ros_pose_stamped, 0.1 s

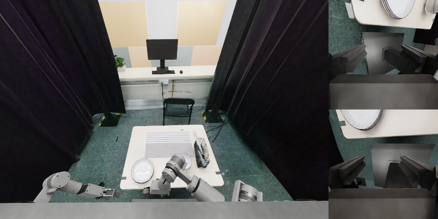R 262 59 170, 1 22 -97, 1 -97 -22, 74. L 259 315 138, 0 -55 -84, 0 -84 55, 74. Base. Camera 106 -1 1003, 74 0 -67, 0 -100 -1
right_pose: {position: {x: 0.2624, y: 0.0595, z: 0.1698}, orientation: {x: -0.994, y: -0.003, z: -0.003, w: 0.113}}
right_gripper: {position: 0.0742}
left_pose: {position: {x: 0.2593, y: 0.3152, z: 0.1377}, orientation: {x: 0.958, y: 0.002, z: -0.002, w: 0.286}}
left_gripper: {position: 0.0742}
base: {forward: 0.0000, left: 0.0000, turn_left: 0.000}

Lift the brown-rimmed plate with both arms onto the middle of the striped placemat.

right_pose: {position: {x: 0.2625, y: 0.0597, z: 0.1700}, orientation: {x: -0.994, y: -0.003, z: -0.003, w: 0.114}}
left_pose: {position: {x: 0.2594, y: 0.3153, z: 0.1376}, orientation: {x: 0.958, y: 0.001, z: -0.003, w: 0.285}}
base: {forward: 0.0102, left: 0.0000, turn_left: 0.000}
